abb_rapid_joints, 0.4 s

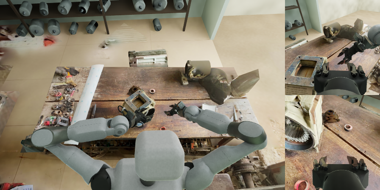R joints 75 33 -128 115 98 -17 0, 527 -183 106, 51 40 -76, 68 -73 7, 68. L joints 116 39 -110 -135 -138 28 -42, 392 -32 332, 58 -58 -57, -71 -71 -1, 62. Camera -96 3 1285, 55 1 -84, -3 -100 -3
T_ROB_R: MoveAbsJ [74.8,32.5,-128.0,114.5,97.9,-16.8,0.5], vmax, fine, tool0;
T_ROB_R: g_MoveTo 67.7;
T_ROB_L: MoveAbsJ [116.4,38.9,-109.8,-135.4,-137.9,28.0,-42.4], vmax, fine, tool0;
T_ROB_L: g_MoveTo 61.6;

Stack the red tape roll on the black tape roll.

T_ROB_R: MoveAbsJ [76.4,36.1,-147.1,134.8,97.7,3.0,17.6], vmax, fine, tool0;
T_ROB_R: g_MoveTo 68.0;
T_ROB_L: g_MoveTo 62.1;
